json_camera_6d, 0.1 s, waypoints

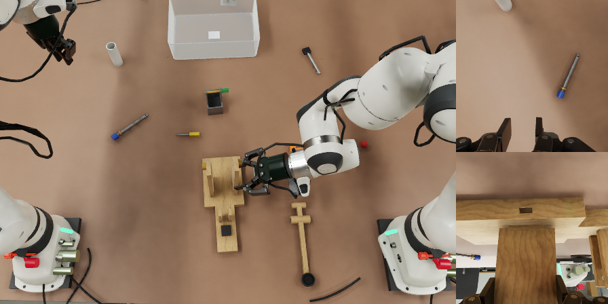R 25 76 1136, -90 23 37, 6 91 -42, 66. L -449 -256 1031, 2 42 91, 91 38 -19, 30. Camera 1154, -1 -42 -91
{"right": {"position": [0.025, 0.076, 1.136], "rotation": [0.437, 0.350, 0.829, 0.062, 0.907, -0.416], "gripper": 0.066}, "left": {"position": [-0.449, -0.256, 1.031], "rotation": [0.424, -0.825, 0.374, 0.905, 0.379, -0.192], "gripper": 0.030}}

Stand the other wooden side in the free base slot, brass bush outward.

{"right": {"position": [0.023, 0.076, 1.140], "rotation": [0.464, 0.362, 0.808, 0.065, 0.896, -0.439], "gripper": 0.026}, "left": {"position": [-0.450, -0.256, 1.031], "rotation": [0.424, -0.828, 0.368, 0.906, 0.378, -0.194], "gripper": 0.029}}
